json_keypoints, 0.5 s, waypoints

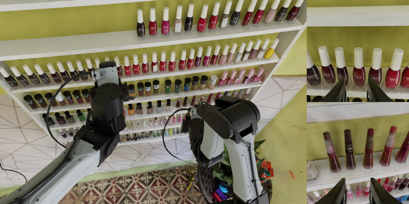R 397 -195 -61, 94 -17 -31, -18 -98 0, 27. L 398 116 230, 99 8 -11, 8 -100 -1, 25. Camera -28 40 677, 57 -9 -82, -15 -99 0
{"right": {"points": [284.6, -175.2, -24.2, 401.3, -172.0, -60.8, 392.9, -218.6, -61.0]}, "left": {"points": [279.5, 106.4, 242.2, 400.2, 94.0, 229.2, 396.6, 138.3, 229.8]}}

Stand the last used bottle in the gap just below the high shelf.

{"right": {"points": [284.6, -175.0, -24.2, 401.3, -171.7, -60.8, 392.9, -218.6, -61.0]}, "left": {"points": [278.3, 107.1, 243.8, 399.1, 96.0, 231.6, 395.3, 139.2, 231.7]}}
